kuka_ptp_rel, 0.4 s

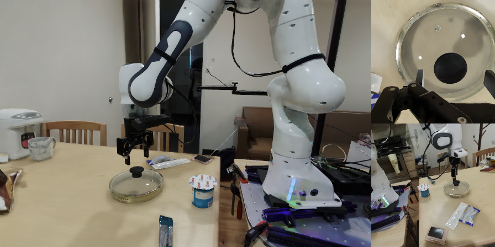R joints 12 16 -13 -132 5 147 27, 526 -9 120, -1 -2 -100, 50 87 -2, 81. Camera 252 618 420, 14 -96 -23, -99 -15 2

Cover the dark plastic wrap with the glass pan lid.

PTP_REL {A1 -0.13, A2 0.04, A3 0.02, A4 0.02, A5 0.18, A6 0.10, A7 -0.23}
GRIP(80.6)
